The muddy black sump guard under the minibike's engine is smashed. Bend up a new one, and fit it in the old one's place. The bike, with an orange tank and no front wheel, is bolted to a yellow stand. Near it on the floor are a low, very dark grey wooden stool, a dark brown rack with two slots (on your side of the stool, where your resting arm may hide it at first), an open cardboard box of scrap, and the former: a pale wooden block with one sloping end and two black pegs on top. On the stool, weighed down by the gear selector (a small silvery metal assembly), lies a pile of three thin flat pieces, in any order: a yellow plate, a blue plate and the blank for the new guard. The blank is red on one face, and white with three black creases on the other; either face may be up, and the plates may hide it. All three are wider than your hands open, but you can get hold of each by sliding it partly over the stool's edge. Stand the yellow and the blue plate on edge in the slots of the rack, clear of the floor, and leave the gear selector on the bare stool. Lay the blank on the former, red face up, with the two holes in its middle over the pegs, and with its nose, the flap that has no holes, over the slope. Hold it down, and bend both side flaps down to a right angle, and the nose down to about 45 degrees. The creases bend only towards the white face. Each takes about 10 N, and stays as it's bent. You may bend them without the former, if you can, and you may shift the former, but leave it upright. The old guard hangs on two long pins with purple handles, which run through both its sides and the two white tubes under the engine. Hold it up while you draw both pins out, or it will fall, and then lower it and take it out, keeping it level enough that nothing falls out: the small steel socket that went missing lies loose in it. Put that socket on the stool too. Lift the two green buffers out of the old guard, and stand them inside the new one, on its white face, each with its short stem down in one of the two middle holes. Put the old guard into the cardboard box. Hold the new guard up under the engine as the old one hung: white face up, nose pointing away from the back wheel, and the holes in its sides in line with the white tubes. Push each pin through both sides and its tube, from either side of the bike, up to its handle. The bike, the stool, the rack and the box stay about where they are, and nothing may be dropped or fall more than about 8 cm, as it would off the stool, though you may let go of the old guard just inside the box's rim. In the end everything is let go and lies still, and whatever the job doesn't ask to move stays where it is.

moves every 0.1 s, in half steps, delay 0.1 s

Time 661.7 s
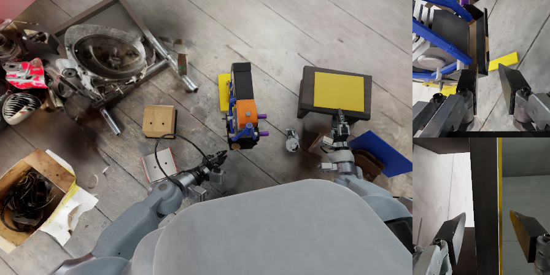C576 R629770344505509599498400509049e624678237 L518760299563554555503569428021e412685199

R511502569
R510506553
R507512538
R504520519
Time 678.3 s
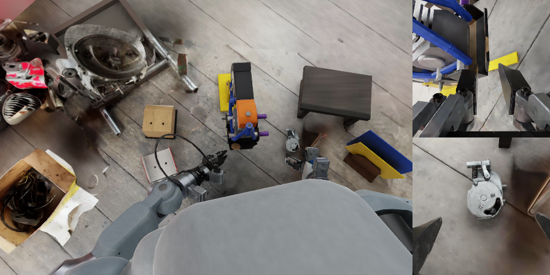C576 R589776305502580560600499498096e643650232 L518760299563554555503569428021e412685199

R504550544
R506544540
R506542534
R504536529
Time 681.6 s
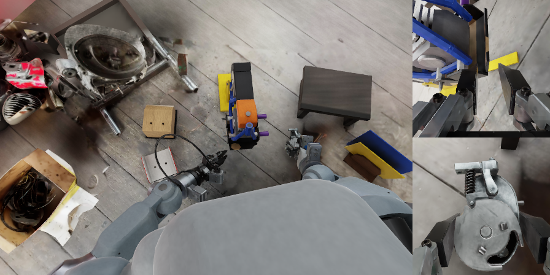C576 R591786319503580560600498497060e637661233 L518760299563554555503569428021e412685199

R533392519502500500490
R540392524e544398523
R552408545504502501490e535406531
R559424561
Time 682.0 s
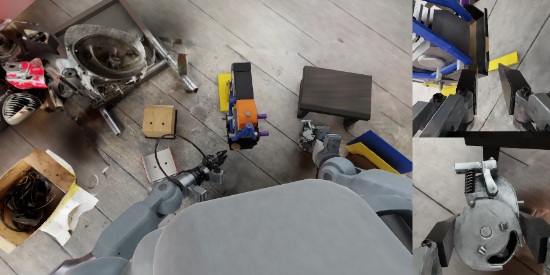C576 R599767322503580560600499496060e646643237 L518760299563554555503569428021e412685199

R558446566502502500490
R550460565
R548472558502502498490
R534478545
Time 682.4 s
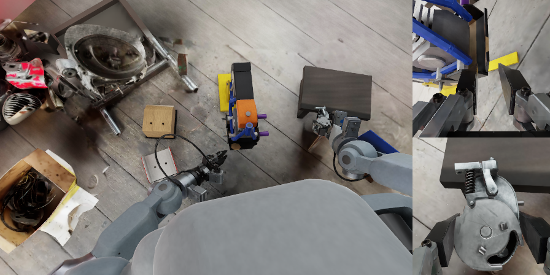C576 R610758333504581559600499495060e649630244 L518760299563554555503569428021e412685199

R532480547
R536482554502502500490
R553476572
R535480552
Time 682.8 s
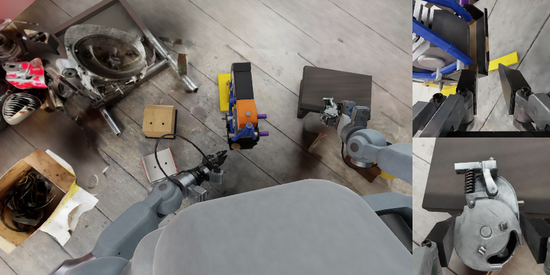C576 R617756341504580559600499494060e650629246 L518760299563554555503569428021e412685199

R535482550502504498490
R538484556
R547476570
R535480552
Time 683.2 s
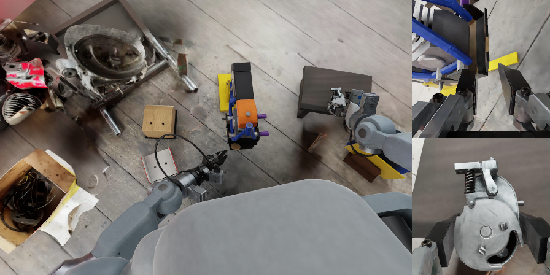C576 R624754350505581559600499493060e649630246 L518760299563554555503569428021e412685199

R525500538504504501490e494536489
R518516532e491550486
R522516533
R520506532
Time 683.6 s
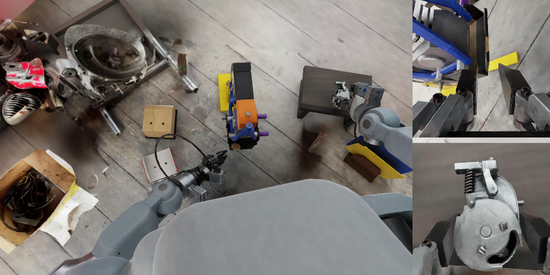C576 R629756356506580559600499491060e648636245 L518760299563554555503569428021e412685199

R512502523
R506506513
R500508510
R500510508
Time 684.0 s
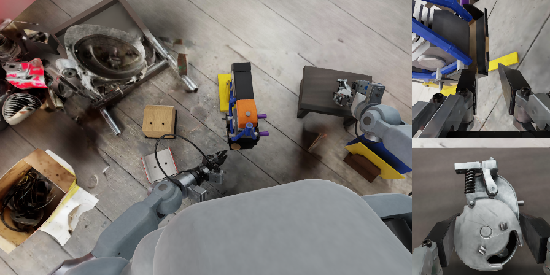C576 R632758358506580560600499491060e647641245 L518760299563554555503569428021e412685199

R498510508
R500508508
R498508508
R500502508
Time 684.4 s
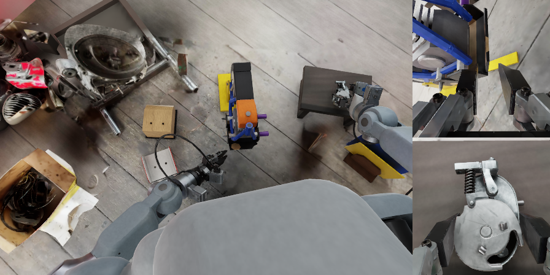C576 R632761358506580560600499491060e646644245 L518760299563554555503569428021e412685199

R498498508
R498496508
R499496506
R499496506
R499496506
R499496506
R499496506
R499496506
R499496506
R499496504
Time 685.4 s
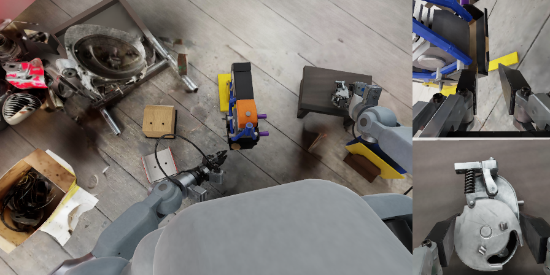C576 R631762359506580560600499491060e645645245 L518760299563554555503569428021e412685199

R502496502
hold
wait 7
R498500500500500500527
R498500500500500500527
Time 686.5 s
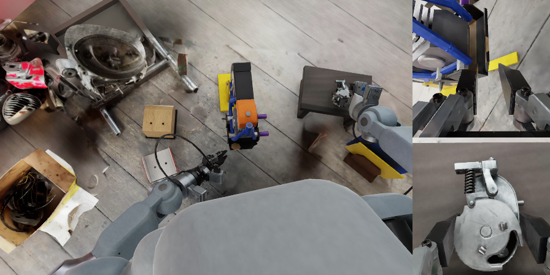C576 R632761359506580560600499491061e645645245 L518760299563554555503569428021e412685199

R500500500500500500524
R501504496498500500508
R501506496
R501506496
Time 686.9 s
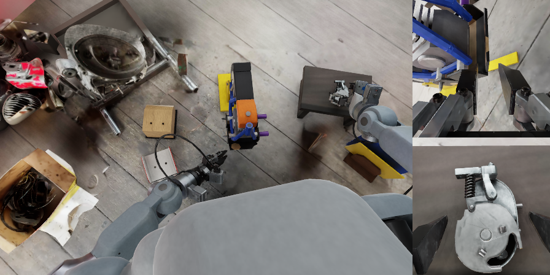C576 R631761360506579561600499491085e646642245 L518760299563554555503569428021e412685199

R501504496
R499506494
R490474466497502504500
R481440439498504508500
R460448433497506518494
R441478436491510527494
R460498453493506517500
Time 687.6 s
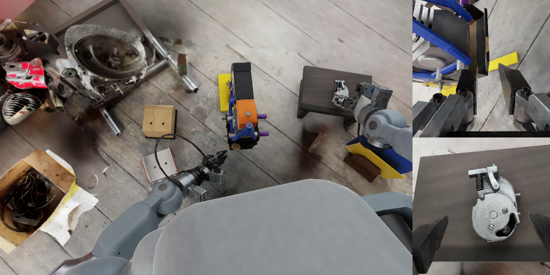C576 R627750352502580560598509485083e650626247 L518760299563554555503569428021e412685199

R462498464495506517494
R449502457492512529495
R440504454493514533491
R440508452494514531494
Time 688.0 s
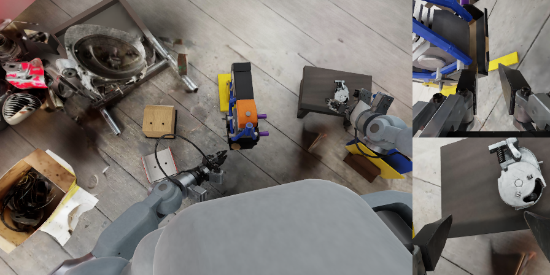C576 R618748346492581559594527477076e650617253 L518760299563554555503569428021e412685199

R441514448492514531491
R440514452492514533494
R440514454492514533492
R440514454493516533494
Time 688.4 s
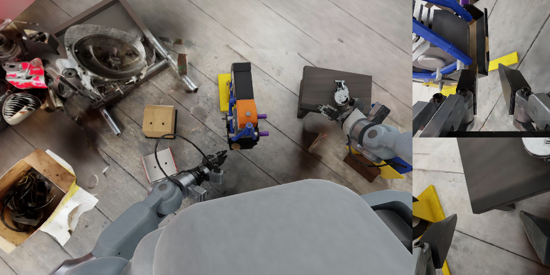C576 R606749339479579557582546466066e650614254 L518760299563554555503569428021e412685199

R436516451493516533492
R439518449492516533494
R436516453491516535492
R437516455493516535494e502554435
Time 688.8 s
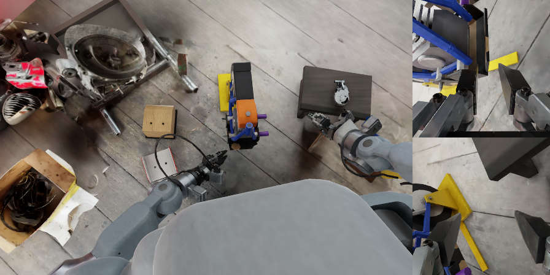C576 R594751331467575558564563456057e650620249 L518760299563554555503569428021e412685199

R438516453493516533492e498560428
R439514456493516533494
R437512459495516536492
R437514459495516536494
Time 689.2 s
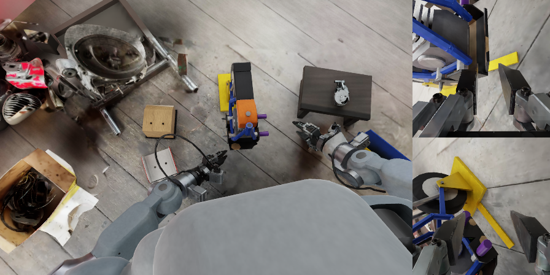C576 R580753322455566560539575447048e649631236 L518760299563554555503569428021e412685199

R465512473496510520500
R470510478495508517494
R463508479496510520495
R459512472496510522500
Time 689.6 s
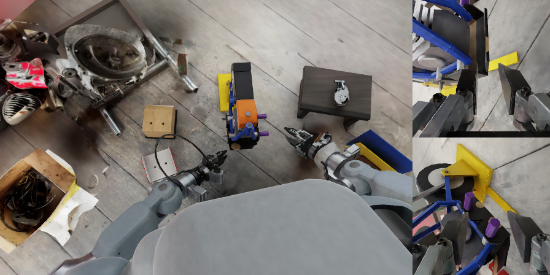C576 R573755318450561562525578443042e648638229 L518760299563554555503569428021e412685199

R475508481497506514500
R482506486498504510495
R480506486498504512495
R477508483496506511500
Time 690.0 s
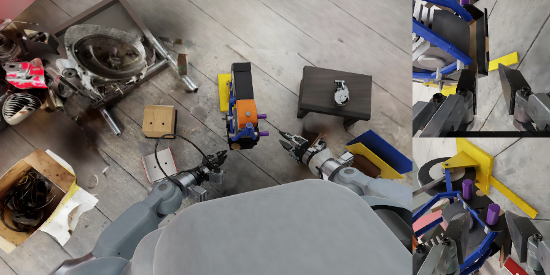C576 R568755315447557563515580442038e646643225 L518760299563554555503569428021e412685199

R482508486496504509500
R484504489498504508500
R486504489498504508500e489518475
R484506487498504508500e487518475
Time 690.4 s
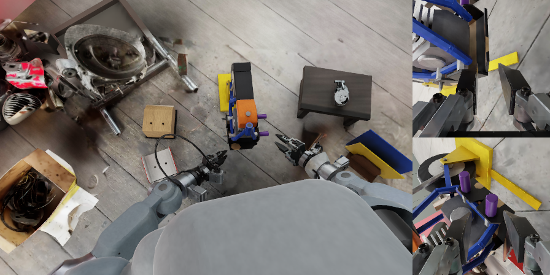C576 R565756314446554564509580440036e644645222 L518760299563554555503569428021e412685199

R487508485497502507500
R490506488
R495504493
R497504495
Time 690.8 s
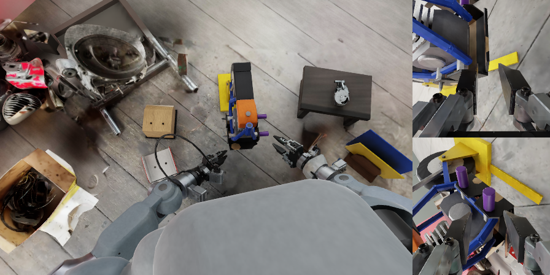C576 R564756312445553565505580440036e643647220 L518760299563554555503569428021e412685199

R495504495
R495504495
R495504495
R497504495
R497504495
R497502495
R497502495
R497502495
R499502496
R499502496
R499502496
R499502496
R499502496
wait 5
R484516517 L517516516
R473530531 L531530529
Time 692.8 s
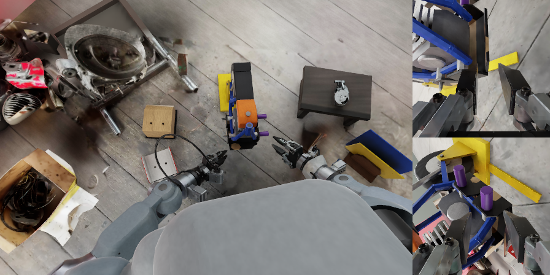C576 R563758312445553564505579439036e642649219 L519760300563554556503569428021e413685199

R472528541 L535532531
R486516530 L517522518
R490512522 L514518513
R488512518 L516516513
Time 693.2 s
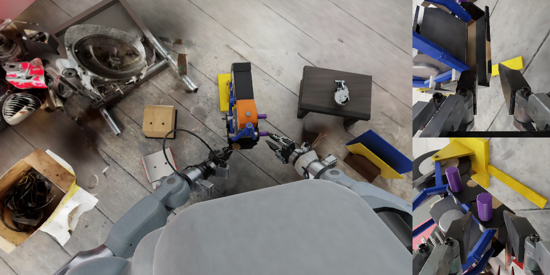C576 R559763317445553564505579439036e638657220 L524765305563554556504569428022e419690203

R486510518 L520514514
R489508516 L514512513
R494504511 L509508508
R498500508 L507506507
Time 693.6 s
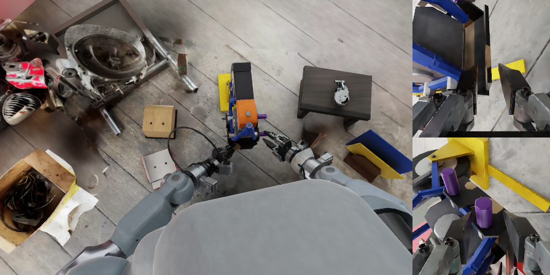C576 R557765319445553564505579439036e636660220 L527768307563554556504569428022e422692205

R499498504 L509506508
L511506508
L511508508
L509508508
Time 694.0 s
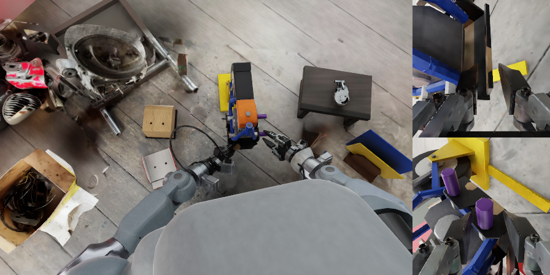C576 R557765320445553564505579439036e636660220 L529769309563554556504569428022e423693207

R500498502502500500465 L505504505
R500498502502500500465
R500500502500500500476
R500502500498500500484
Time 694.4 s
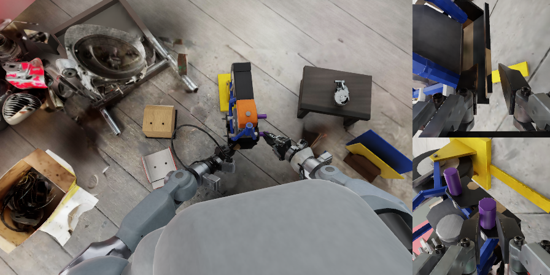C576 R556764320445552565505580440017e636660220 L529770309563555555504569428022e424693208

R500502500500500500484
R502502498500500500484
L500500500500498500478
L500500500500498500478
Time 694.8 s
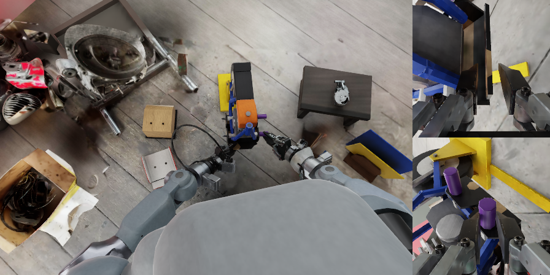C576 R556764320444552565505580440017e636660221 L529770309563554556504569428018e424693208

L500502498500500500486
hold
hold
hold
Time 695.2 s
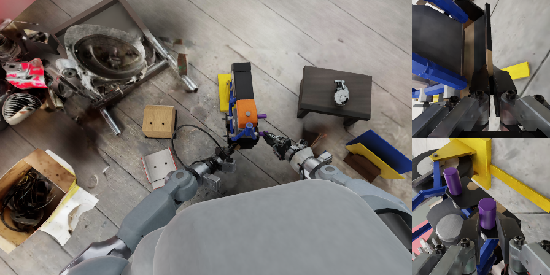C576 R556764320444552565504580440017e636660221 L529770310563554556504570428004e425693208

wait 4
R506500499
R512500500
R516500501
R512500500
R512500500
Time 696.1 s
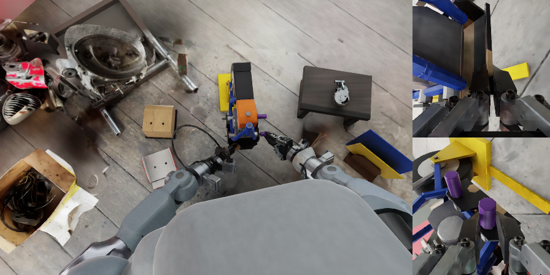C576 R558764320444552564504579439017e637660221 L530770309563554556504570428004e425693208

R514500501
R518500501
R518500501
R516500501
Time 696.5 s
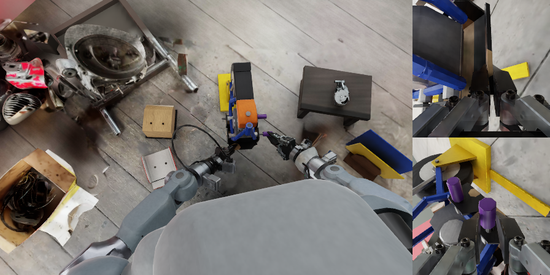C576 R561764320444552564504579439017e637658221 L530770309563554556504570428004e425693208

R516500501
R516500501
R514500501
R514500501
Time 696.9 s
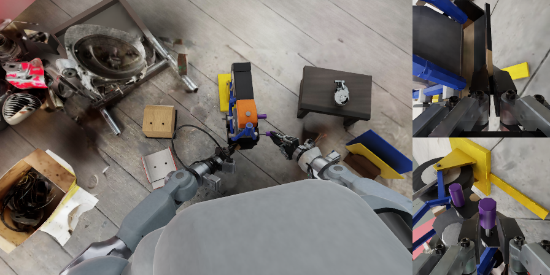C576 R563764320444552565504579439017e638657221 L530770309563554556504570428004e425693208

R514500501
R516500501
R516500501
R518500501
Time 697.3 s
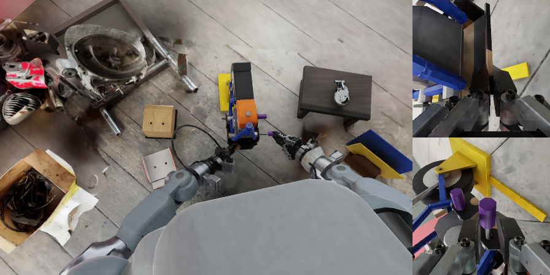C576 R566764320444552565504579439017e639656222 L530770309563554556504570428004e425693208

R516500501
R516500501
R514500501
R514500501
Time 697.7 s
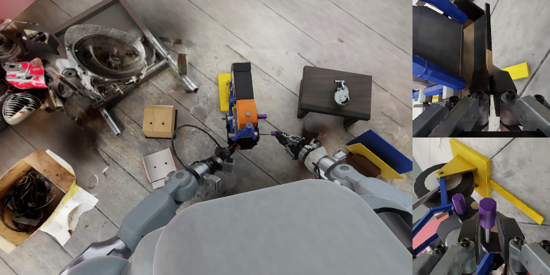C576 R569764321444552565504579439017e640655222 L530770309563554556504570428004e425693208

R516500501e500500492
R516500501e498500491
R516500503
R514500503
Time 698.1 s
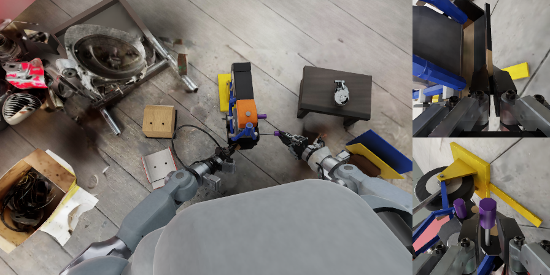C576 R572764321444552564504579439017e640654221 L530770309563554556504570428004e425693208

R516500501
R518498501
R514498503
R512498502
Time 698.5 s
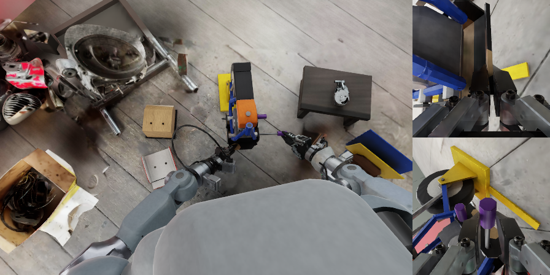C576 R574765321444553564504579439017e640654221 L530770309563554556504570428004e425693208

R512498502
R514498503
R514498503
R516498503
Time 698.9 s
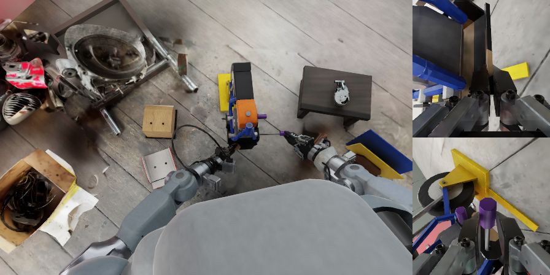C576 R577765321444553564504579439017e641653222 L530770309563554556504570428004e425693208

R516498503e498500491
R516498503e498500489
R510498502
R510498502
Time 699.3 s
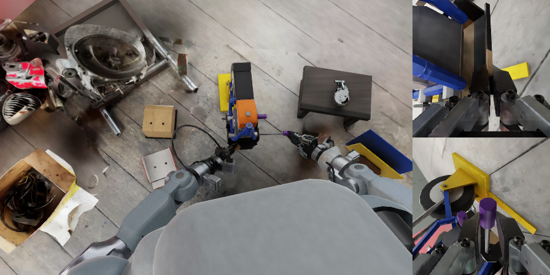C576 R580765321444553564505579439017e641652221 L530770309563554556504570428004e425693208

R512498502
R514498503
R514496503
R514496503
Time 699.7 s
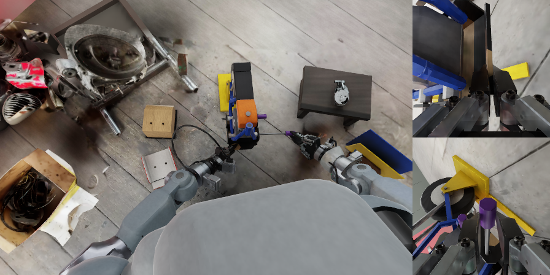C576 R583765321445553564504579439017e641652221 L530770309563554556504570428004e425693208

R514496503
R513498505
R509498504
R509496504
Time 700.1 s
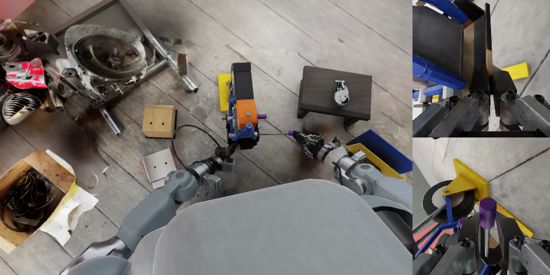C576 R586765321445553564504579439017e641651221 L530770309563554556504570428004e425693208

R511496504
R515496505
R513496505
R513496505
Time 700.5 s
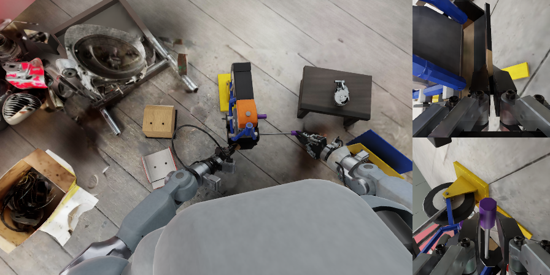C576 R588765321445553564505579439017e642650222 L530770309563554556504570428004e425693208

R511496504
R513496505
R509494504
R504494503
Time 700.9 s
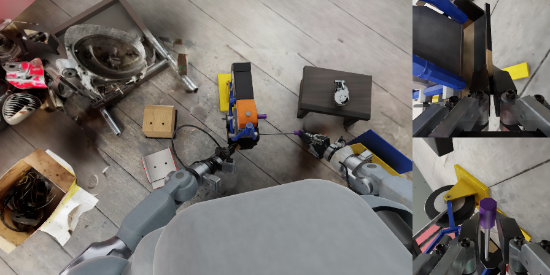C576 R591765321445553564505579439017e642650222 L530770309563554556504570428004e425693208

R498496502
R497496504
R497496504
R495494503
R495494503
R495494505
R495494505
R495494505
R495494503
R495494505
R495496503
R495496503
R495496503
R495496503
R497496504
R498498502
hold
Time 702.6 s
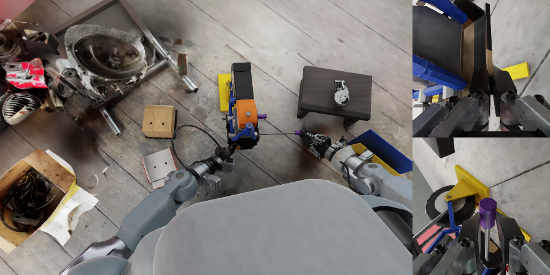C576 R592765321445553564505579439017e642649222 L530770309563554556504570428004e425693208

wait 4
R518504500496504501490
R538510495489508502490
R530522483479514504490
R512530472472520507490
R494530468470520508490
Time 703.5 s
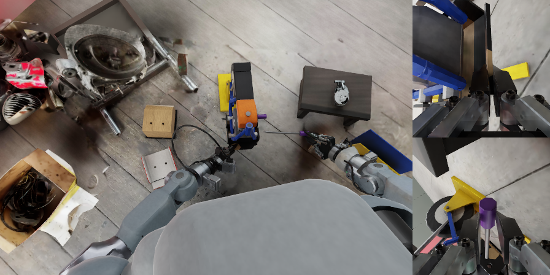C576 R596768320448558563497573431017e643649222 L530770309563554556504570428004e425693208

R492530468470520508490e484516456
R492528470470520506490e476526446
R495526475470524508490
R496524477472522509490
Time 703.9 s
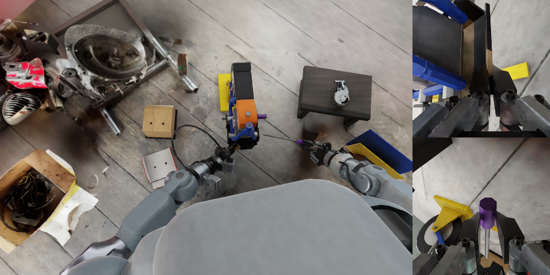C576 R595775313454569556482555418017e639652214 L530770309563554556504570428004e425693208

R496524477472524509490e428568421
R498526477472524509490e420570429
R499522485474524509490
R500522488474524507490
